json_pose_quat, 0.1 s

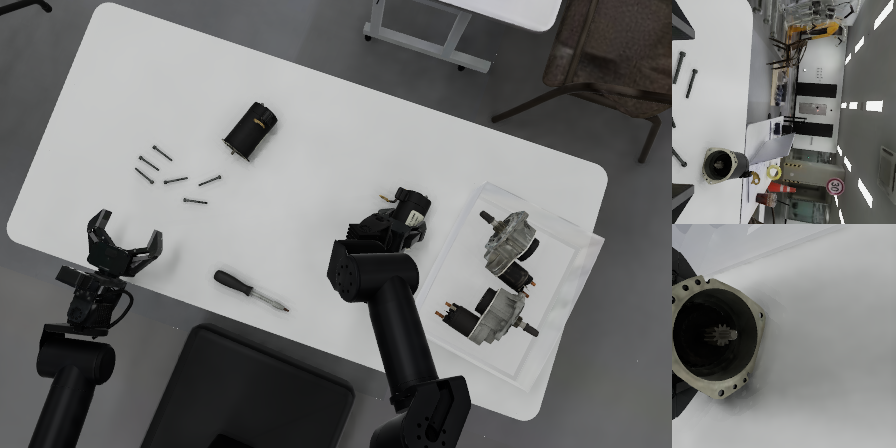R 595 -187 33, 52 -33 -79, 8 94 -33, 62. L 405 318 106, 100 -1 -4, -1 -100 8, 107. Camera 430 -98 1156, 9 4 -99, 36 -93 0
{"right": {"position": [0.595, -0.187, 0.033], "rotation": [0.272, -0.005, 0.946, -0.174], "gripper": 0.062}, "left": {"position": [0.405, 0.318, 0.106], "rotation": [0.033, 0.720, 0.027, 0.693], "gripper": 0.107}}

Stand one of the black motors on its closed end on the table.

{"right": {"position": [0.596, -0.187, 0.035], "rotation": [0.274, -0.005, 0.946, -0.175], "gripper": 0.021}}
